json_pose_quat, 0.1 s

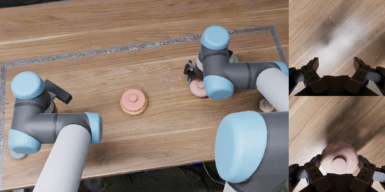R 547 -194 44, -1 0 -100, -69 -72 1, 74. L 465 313 75, -1 0 -100, -69 -73 1, 73. Camera 22 92 1146, 43 -7 -90, -16 -99 0
{"right": {"position": [0.547, -0.194, 0.044], "rotation": [0.002, 0.928, -0.373, -0.004], "gripper": 0.074}, "left": {"position": [0.465, 0.313, 0.075], "rotation": [0.001, 0.929, -0.370, -0.006], "gripper": 0.073}}

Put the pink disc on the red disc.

{"right": {"position": [0.548, -0.119, 0.062], "rotation": [0.001, 0.928, -0.373, -0.002], "gripper": 0.034}, "left": {"position": [0.444, 0.386, 0.073], "rotation": [0.001, 0.929, -0.370, -0.004]}}
